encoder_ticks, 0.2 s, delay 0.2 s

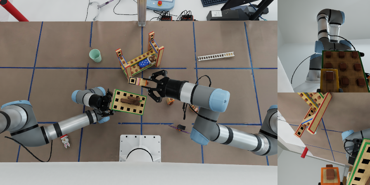R joints 28 -68 131 -50 95 175, 353 -24 425, 33 82 -47, -93 19 -33, 31. L joints -27 -123 -71 -247 -112 158, 262 102 324, -26 -86 43, 96 -21 16, 32. Camera 143 -10 1103, 24 2 -97, 1 -100 -2
2364,1278,3542,1483,3133,4044,31,1745,646,1238,-764,776,3842,32

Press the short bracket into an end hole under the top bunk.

2313,1324,3494,1590,3133,4153,0,1745,646,1238,-764,776,3842,0
